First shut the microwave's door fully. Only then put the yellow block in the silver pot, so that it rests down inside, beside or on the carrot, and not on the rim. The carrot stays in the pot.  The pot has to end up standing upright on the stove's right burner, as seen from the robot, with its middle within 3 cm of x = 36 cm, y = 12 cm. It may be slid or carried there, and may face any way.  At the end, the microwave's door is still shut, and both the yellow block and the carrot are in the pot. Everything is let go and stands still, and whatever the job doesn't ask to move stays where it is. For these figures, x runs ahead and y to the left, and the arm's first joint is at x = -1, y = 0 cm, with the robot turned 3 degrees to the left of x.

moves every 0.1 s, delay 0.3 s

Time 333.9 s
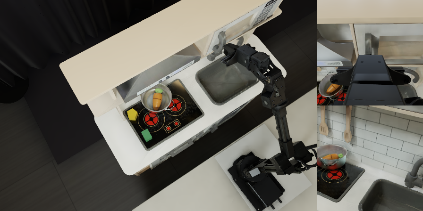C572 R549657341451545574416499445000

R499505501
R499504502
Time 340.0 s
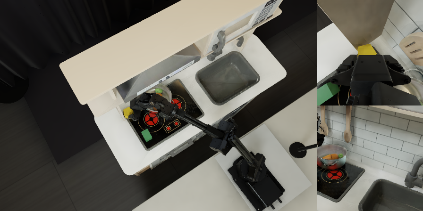C572 R476729315449586504494500400050

R497510497
R498508496
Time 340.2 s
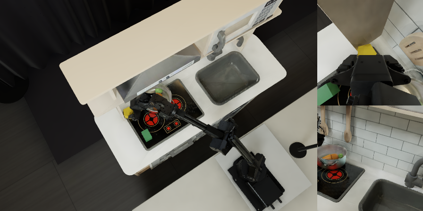C572 R476729315449586504494500400050

R499507497
R499507497
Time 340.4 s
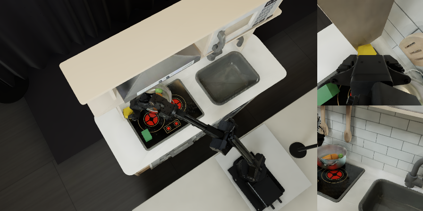C572 R475729315448585504494501400050

R499495500
R499490501501501503500
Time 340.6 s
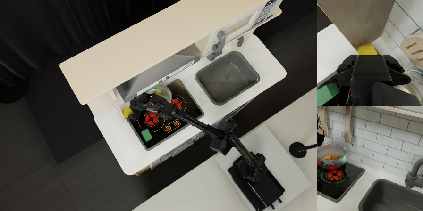C572 R475732314450586503494500400050

R500492502
R500493502
